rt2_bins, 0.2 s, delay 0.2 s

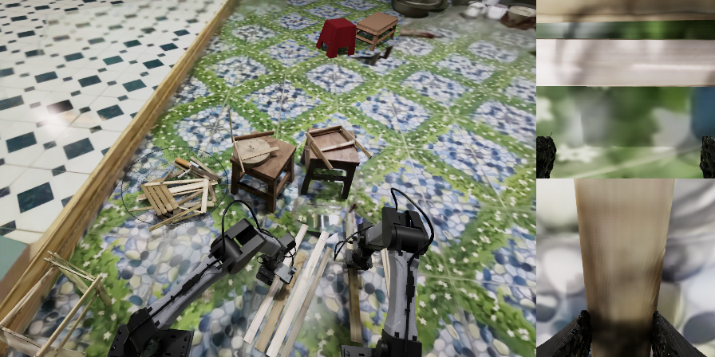R 370 -351 -230, 1 0 -100, -7 -100 0, 38. L 319 2 -245, 0 1 -100, -92 40 0, 89. Camera -87 15 843, 65 2 -76, 8 -100 3

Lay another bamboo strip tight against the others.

0 126 145 131 130 118 116 188 128 128 128 128 128 128 13
